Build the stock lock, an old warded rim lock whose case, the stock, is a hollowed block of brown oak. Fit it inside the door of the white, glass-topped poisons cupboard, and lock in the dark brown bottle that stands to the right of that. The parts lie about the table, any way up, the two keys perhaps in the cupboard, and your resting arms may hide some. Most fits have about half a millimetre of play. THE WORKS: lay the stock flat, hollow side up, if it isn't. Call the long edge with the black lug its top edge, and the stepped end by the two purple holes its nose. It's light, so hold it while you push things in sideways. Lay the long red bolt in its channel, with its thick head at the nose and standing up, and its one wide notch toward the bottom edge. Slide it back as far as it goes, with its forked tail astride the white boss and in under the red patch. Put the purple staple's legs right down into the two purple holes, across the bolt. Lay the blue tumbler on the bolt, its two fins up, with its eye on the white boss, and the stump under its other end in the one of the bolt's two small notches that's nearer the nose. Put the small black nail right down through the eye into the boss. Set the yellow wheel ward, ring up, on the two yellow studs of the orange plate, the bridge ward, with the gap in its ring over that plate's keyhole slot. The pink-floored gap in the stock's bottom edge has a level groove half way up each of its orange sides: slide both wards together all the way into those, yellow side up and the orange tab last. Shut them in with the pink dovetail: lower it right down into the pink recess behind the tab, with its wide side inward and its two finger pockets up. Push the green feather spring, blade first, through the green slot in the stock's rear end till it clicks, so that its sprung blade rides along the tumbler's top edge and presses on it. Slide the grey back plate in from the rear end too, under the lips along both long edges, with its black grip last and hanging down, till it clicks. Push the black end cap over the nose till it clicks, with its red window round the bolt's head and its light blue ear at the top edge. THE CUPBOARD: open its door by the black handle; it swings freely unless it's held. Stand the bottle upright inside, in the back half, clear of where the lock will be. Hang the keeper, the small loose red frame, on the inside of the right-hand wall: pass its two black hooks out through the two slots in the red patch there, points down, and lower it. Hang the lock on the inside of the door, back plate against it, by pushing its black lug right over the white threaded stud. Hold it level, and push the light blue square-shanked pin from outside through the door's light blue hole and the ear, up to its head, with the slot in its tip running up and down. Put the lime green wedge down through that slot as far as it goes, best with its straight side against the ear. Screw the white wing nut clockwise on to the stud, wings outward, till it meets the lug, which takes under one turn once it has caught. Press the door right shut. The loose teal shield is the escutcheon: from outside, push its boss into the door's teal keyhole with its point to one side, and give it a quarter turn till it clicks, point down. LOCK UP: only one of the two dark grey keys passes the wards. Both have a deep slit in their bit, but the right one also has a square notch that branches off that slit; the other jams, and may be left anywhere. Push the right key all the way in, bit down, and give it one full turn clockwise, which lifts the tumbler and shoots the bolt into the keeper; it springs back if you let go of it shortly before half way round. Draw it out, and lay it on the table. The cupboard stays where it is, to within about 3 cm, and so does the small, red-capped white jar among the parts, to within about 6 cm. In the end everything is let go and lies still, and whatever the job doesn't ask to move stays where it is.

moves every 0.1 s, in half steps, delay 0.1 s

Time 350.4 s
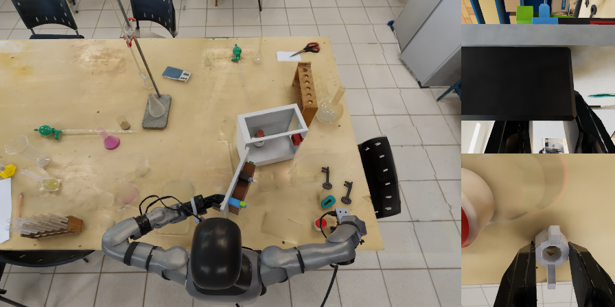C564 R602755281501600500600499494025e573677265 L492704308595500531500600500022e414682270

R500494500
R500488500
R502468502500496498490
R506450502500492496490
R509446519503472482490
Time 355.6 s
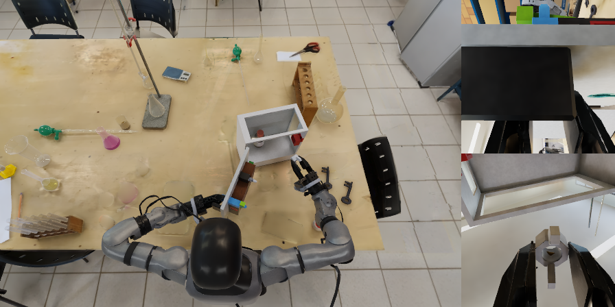C564 R552696340448488584416491447025e572676265 L492704307595500531500600500022e414682270

R396512436509440479490e500504504
R408512435509444483490e500504504
R424512436507450486490e500502502
R436510440505454488490e500502502
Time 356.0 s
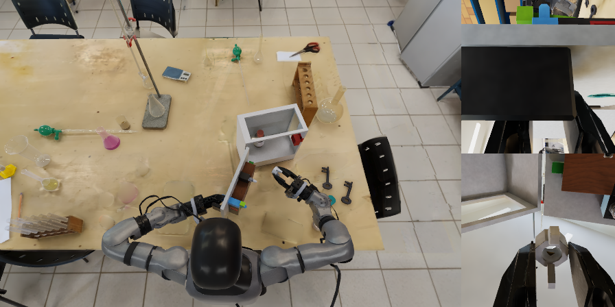C564 R535700329421495561439502421026e572677266 L492704307595500531500600500022e414682270

R449508447505462490490e500500502
R459506456506470494490e500502502
R468502468504476496490e500502502
R479498477502484500490e500500502
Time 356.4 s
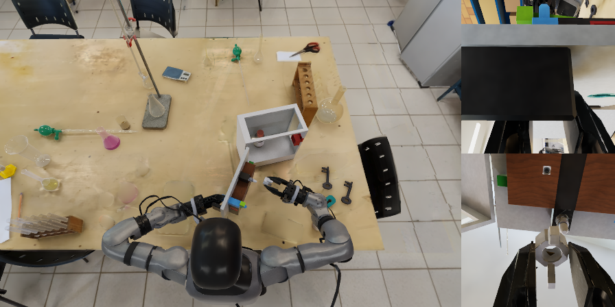C564 R528703321410501543457508410026e572678266 L492704307595500531500600500022e414682270

R487492489502492502490e500498500
R492490494
R494490496
R494490498
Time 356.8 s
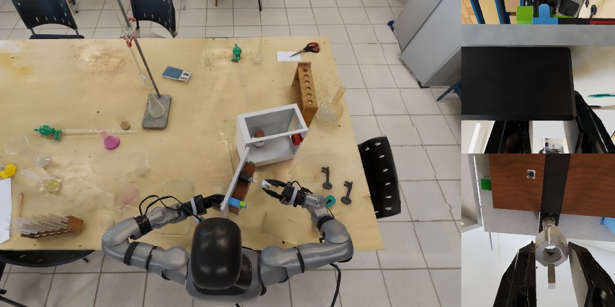C564 R526704319408502539462508408026e572678266 L492704307595500531500600500022e414682270

R496490498
R496490498
R496492500
R498494502
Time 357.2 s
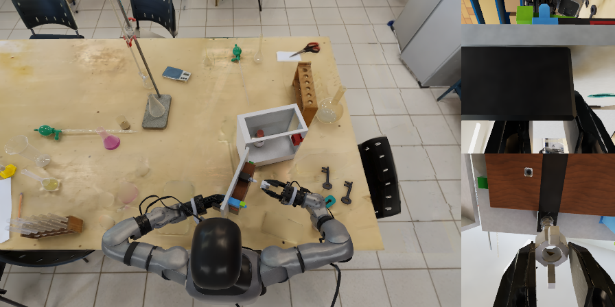C564 R525703318408501538462508408026e572678266 L492704307595500531500600500022e414682270

R500496502
hold
hold
hold
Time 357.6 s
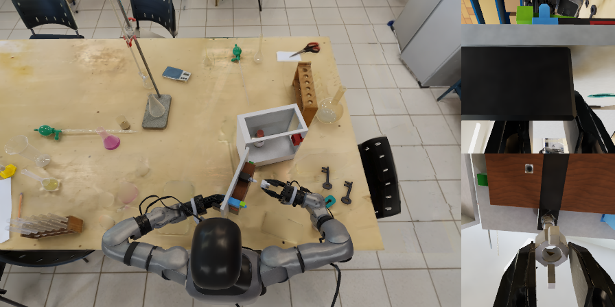C564 R525703319408500538462509408026e572678266 L492704307595500531500600500022e414682270

hold
R492500502
R484500507
R484500505
R486504503
R494502500
R496502500
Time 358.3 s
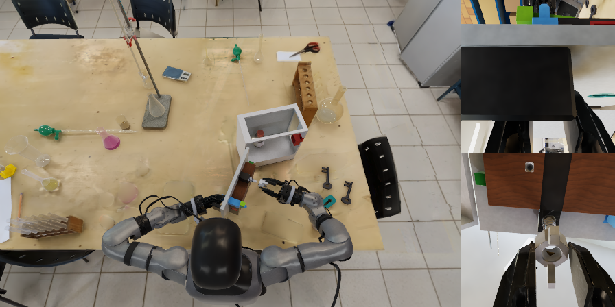C564 R524703320408500539462509408026e572678267 L492704307595500531500600500022e414682270

hold
hold
hold
hold
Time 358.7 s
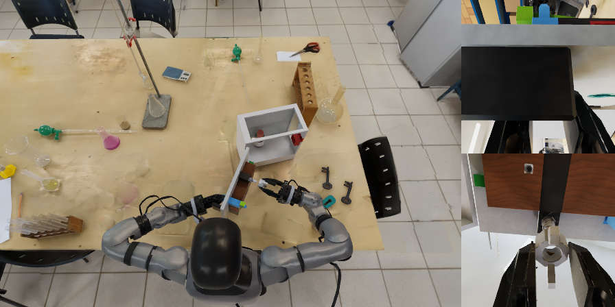C564 R523703320408501538462509408026e572678267 L492704307595500531500600500022e414682270

hold
R494498500
R490498503502498502490
R488498503
R490498503
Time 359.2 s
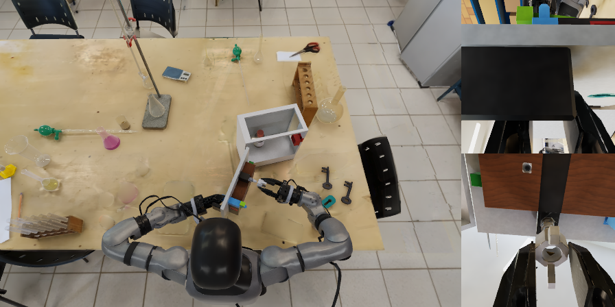C564 R522703320407500537463508408026e572678267 L492704307595500531500600500022e414682270

R492498504
R490500505
R488500505
R490500503
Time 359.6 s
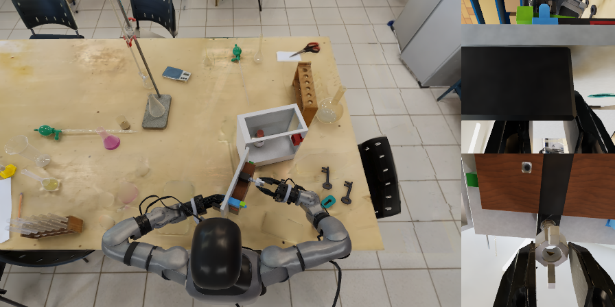C564 R520702321407499537463509408026e572678268 L492704307595500531500600500022e414682270

R490500503
R490500503
R488498505
R488498505
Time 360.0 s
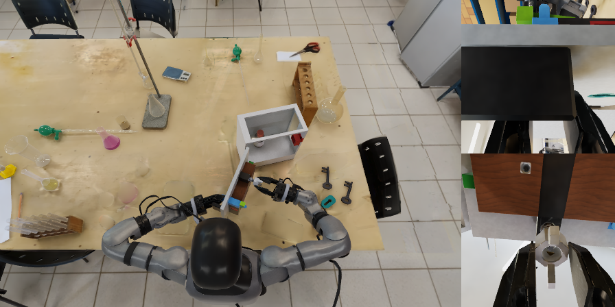C564 R519702321407500538463509408026e572679269 L492704307595500531500600500022e414682270

R488500503
R488500503
R486498503
R488498503
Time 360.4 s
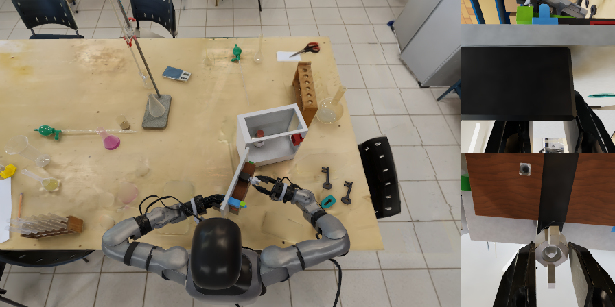C564 R517703322407500538462509408026e571679270 L492704307595500531500600500022e414682270

R492498502
R496498500
R496498500
R496498500
R496498500
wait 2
R496498500
R496498500467498516490
R496498500432498530490
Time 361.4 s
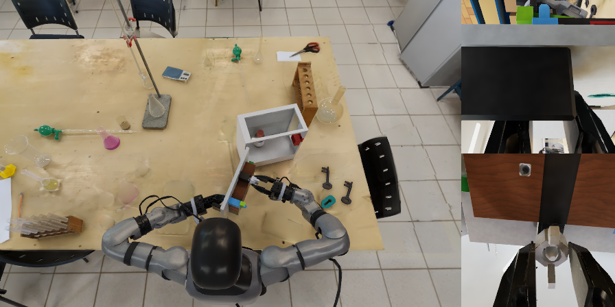C564 R516703322407500538462507408026e571679270 L492704307595500531500600500022e414682270

R496498498404498542490
R494498498396498544490
R494498498397498546490
R496496500397500546490
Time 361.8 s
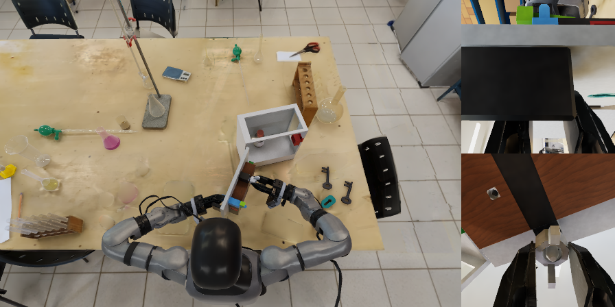C564 R516703322407500538467453418026e571676269 L492704307595500531500600500022e414682270

R496496500397500546490
R496496500397498546490
R496496500397498546490
R496496502397500546490
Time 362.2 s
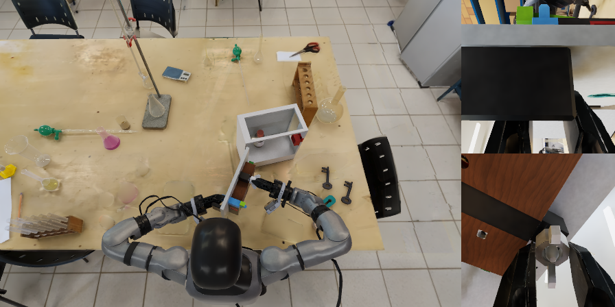C564 R516703323408499539485409462026e570674270 L492704307595500531500600500022e414682270

R496496500397500546490
R496494502399500546490
R496494502399500546490
R498494502399500546490
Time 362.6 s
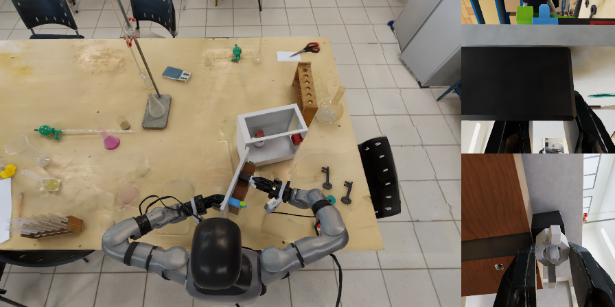C564 R516703323408500540509403521025e569675274 L492704307595500531500600500022e414682270

R498496504399500546490
R498496504399500546490
R500496504399500546490
R500500502397502546490
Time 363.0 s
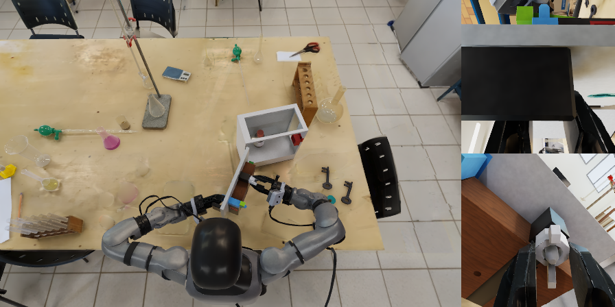C564 R515703323408502539529437572025e567675277 L492704307595500531500600500022e414682270

R500500504416502539490e502490492
R498498502436502530490e511498479
R498500500461500516490
R496498502477500509490
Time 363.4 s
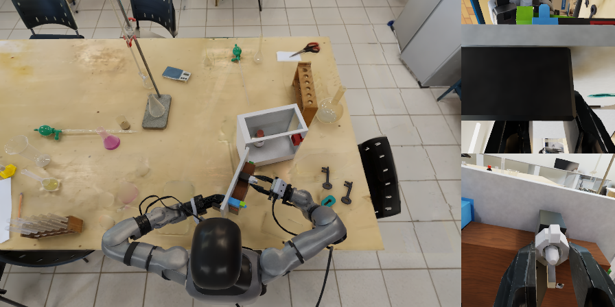C564 R515703323408501539539483591025e567673277 L492704307595500531500600500022e414682270

R496500500490500505490
R496498500
hold
hold
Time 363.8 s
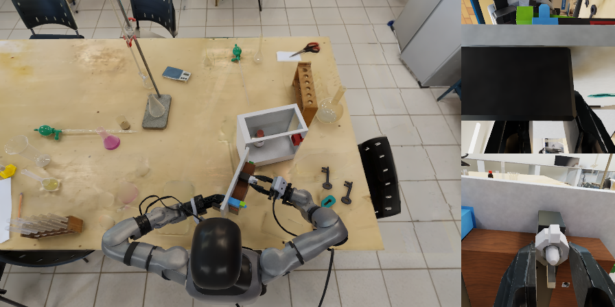C564 R515703323408501539539490592025e567673276 L492704307595500531500600500022e414682270

hold
hold
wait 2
R498498500500498502540
R500498500500498502540
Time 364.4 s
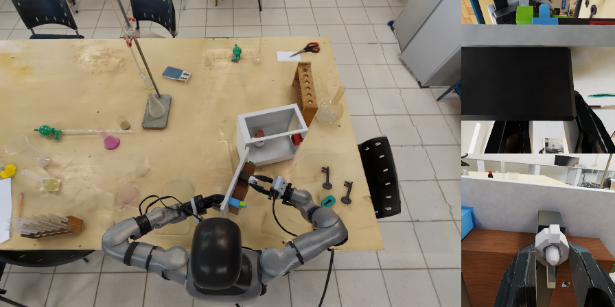C564 R515703323408501539539490592030e567673276 L492704307595500531500600500022e414682270

R502500502500502502530
R504502502500502500510
R504504500
R504506500
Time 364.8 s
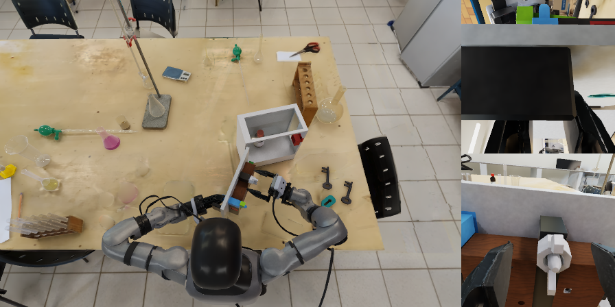C564 R514702323408499538538490592065e567673277 L492704307595500531500600500022e414683270

R504506500539502482500
R504502502582504465500
R500500494611500453500e506528498
R502498492619498451500e513524483
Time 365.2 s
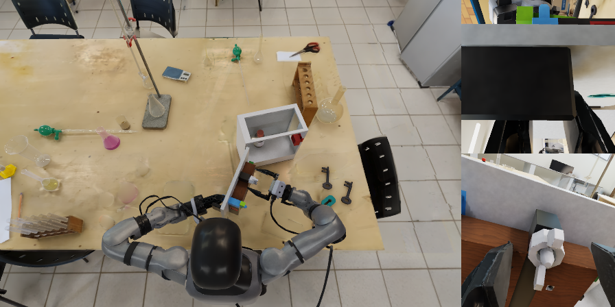C564 R515703324409500541538461584065e567674278 L492704307595500531500600500022e414683270

R500492496623498449500
R496484502627496448500
R500488502627500448500
R498490500627498448500
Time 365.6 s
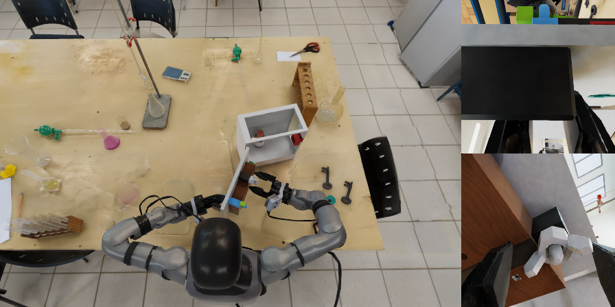C564 R515704323408500540516408536065e569677274 L492704307595500531500600500022e414683270

R498488500627498450500
R496490500627498450500
R496490498627500450500
R496486500627500450500
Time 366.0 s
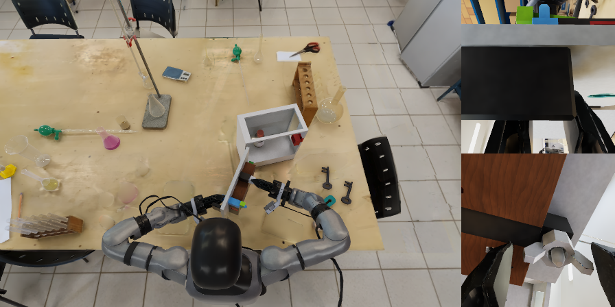C564 R515704323408500539485407466065e571676270 L492704307595500531500600500022e414683270

R496484500627498452500
R498486500627498452500
R498488500627498450500
R498486498627498450500
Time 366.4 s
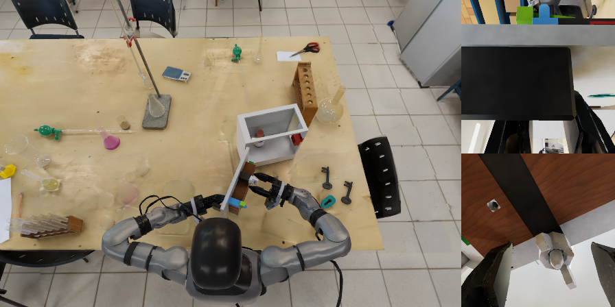C564 R515704323408500538465461415065e571678269 L492704307595500531500600500022e414682270

R500488498584500467500
R500490496543498485500
R500494498512500497500
R502496502
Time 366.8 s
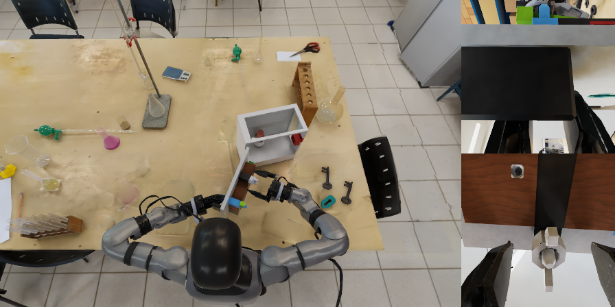C564 R514703322407500537464508407065e571680270 L492704307595500531500600500022e414682270

hold
hold
hold
R502498500502500500460
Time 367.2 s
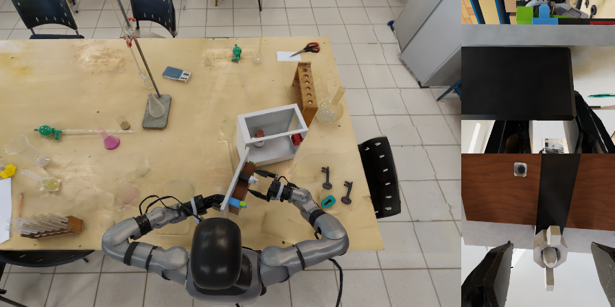C564 R515702323407499537463509407065e571680270 L492704307595500531500600500022e414682270

R502498500500500500460
R502498500500500500462
R502500500500500500482
R500500498500498500488
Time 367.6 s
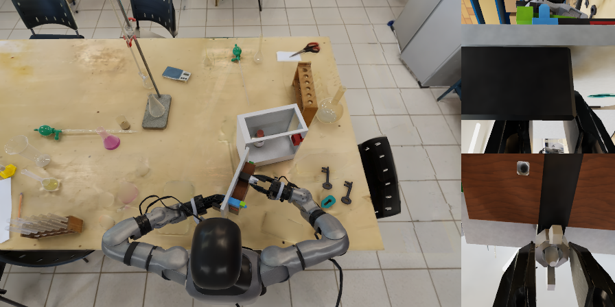C564 R515702323407499538462509408026e571680270 L492704307595500531500600500022e414682270

R500500498500498500489
R500500498500498500489
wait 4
R498500498465498514490
R496500498432498528490
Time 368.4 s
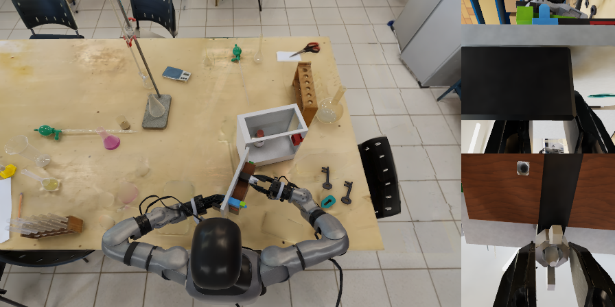C564 R515702323407499537463507407026e571680270 L492704307595500531500600500022e414682270

R496500500404500538490
R496500498398500542490
R496500498396498544490
R496498498398498544490
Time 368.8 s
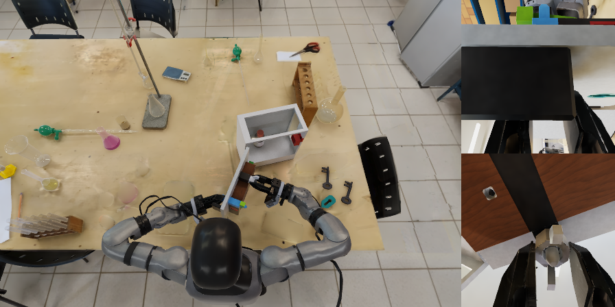C564 R515702323407500538467454418026e571677269 L492704307595500531500600500022e414682270

R496498498398498544490
R496498496397498546490
R496498496397498546490
R496496496397498546490
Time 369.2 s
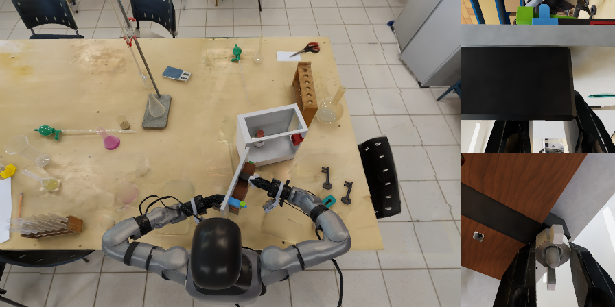C564 R515703324408499539484410460026e571676270 L492704307595500531500600500022e414682270

R496496498399498546490
R496494496399498546490
R498494498418498539490
R498494496436496532490
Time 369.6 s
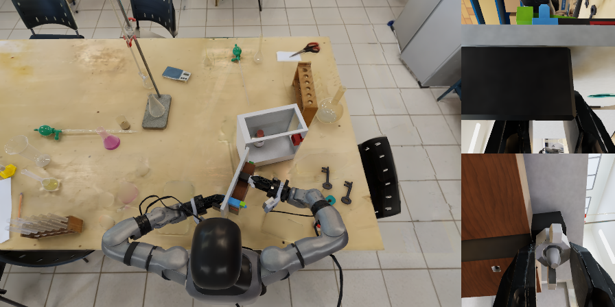C564 R514703324408500540507402517026e569676273 L492704307595500531500600500022e414682270

R496494496461498520490
R498494496475498514490
R498494496489498509490
R498494498494498506490
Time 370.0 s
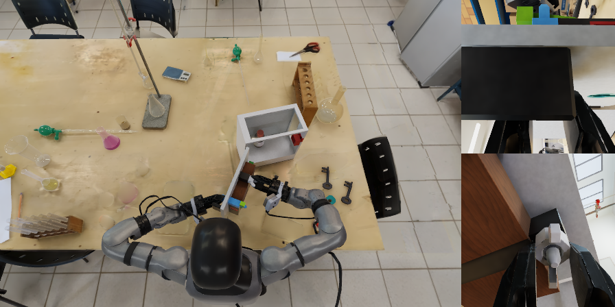C564 R514703324408501540516409538026e569677275 L492704307595500531500600500022e414682270

R496494496496498506490
R498494496496498506490
R496494496496498506490
R496494496
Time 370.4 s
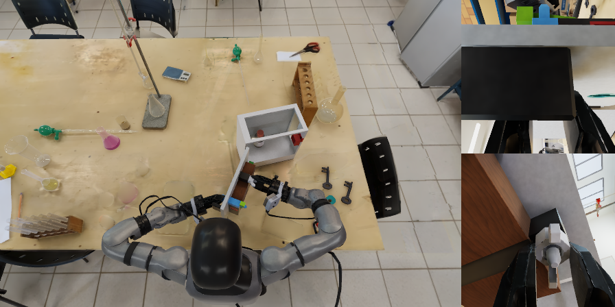C564 R514703324408500540517410540025e569677275 L492704307595500531500600500022e414682270

R498494498
R498494498
R498498500500500502517
R498500500502500500517
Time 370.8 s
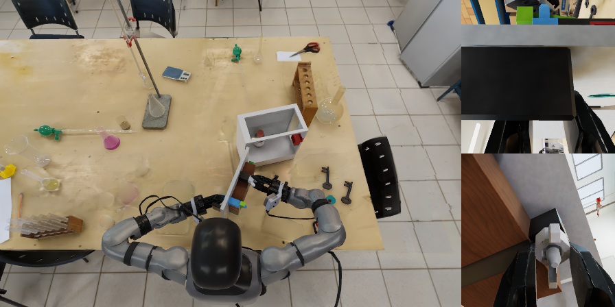C564 R514703323408499540518411541027e569677275 L492704307595500531500600500022e414682270

R500504502502502496512
R500514504502502492500
R500514504502502492500
R500514504502500492500
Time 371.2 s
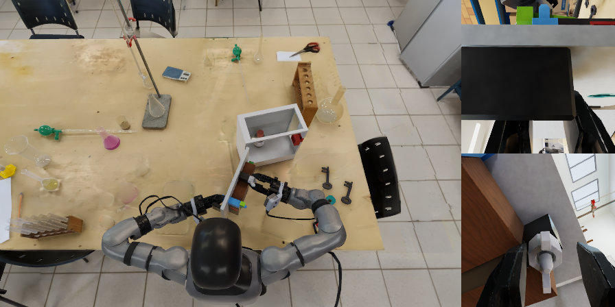C564 R514701323408496540521411541041e569677275 L492704307595500531500600500022e414682270

R500514504502500492500
R500514504502500492500
R498514502500500492500
R500512502500500494500
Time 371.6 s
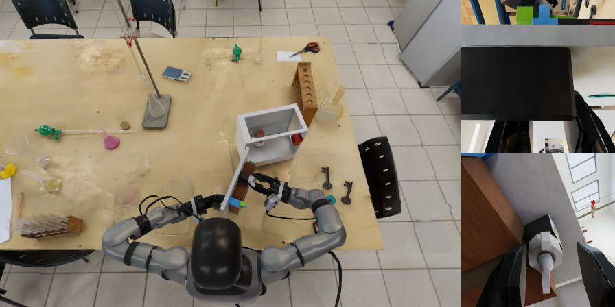C564 R514701323408496539521411540041e569677275 L492704307595500531500600500022e414682270

R500512502500502494500
R500512502500502494500
R504512500500502494500
R510512499500500494500
R531512490500500494500
R549512481500500494500
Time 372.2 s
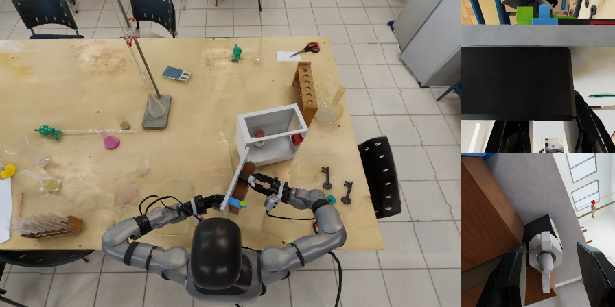C564 R515702323408498539520411540041e569677274 L492704307595500531500600500022e414682270

R565508480500504492500
R569510482499504486500
R585534487494510462500
R598554490491514444500
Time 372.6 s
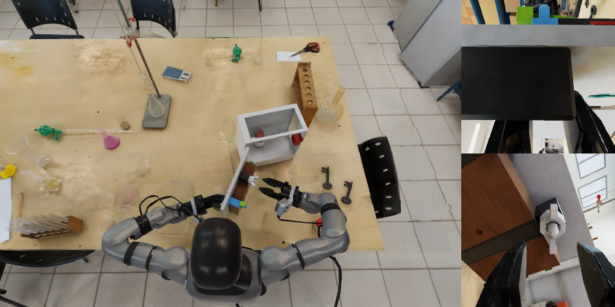C564 R525704319409505541514410541041e570676271 L492704307595500531500600500022e414682270

R610568493486518431500
R614576491482520427500
R620574493479520425500
R624574495478522427500
